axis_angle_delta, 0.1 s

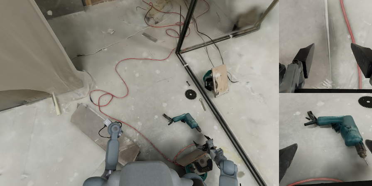R 306 -458 235, 75 30 -59, 38 -92 1, 101. L 438 234 170, 31 18 -93, 73 -67 12, 57. Camera 78 17 1524, 45 -1 -90, -3 -100 0

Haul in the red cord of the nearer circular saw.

left position: 4.1 -2.0 -2.3; rotation: -0.20 0.49 0.85 12.4; gripper: 3.9
